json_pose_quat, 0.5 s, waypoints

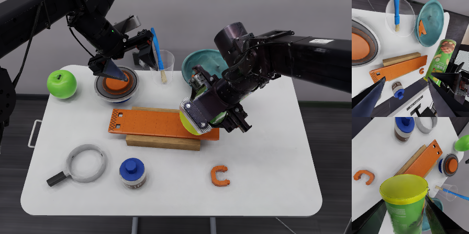R 336 -82 133, 6 44 -90, 72 61 34, 66. L 434 67 163, -7 -52 -85, -7 -85 53, 86. Camera -33 -27 708, 53 1 -85, 0 -100 -1
{"right": {"position": [0.336, -0.082, 0.133], "rotation": [0.062, -0.386, -0.894, -0.219], "gripper": 0.066}, "left": {"position": [0.434, 0.067, 0.163], "rotation": [0.273, 0.961, -0.045, -0.025], "gripper": 0.086}}

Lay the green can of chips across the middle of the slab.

{"right": {"position": [0.294, -0.013, 0.146], "rotation": [0.050, -0.088, -0.948, -0.300], "gripper": 0.050}, "left": {"gripper": 0.088}}
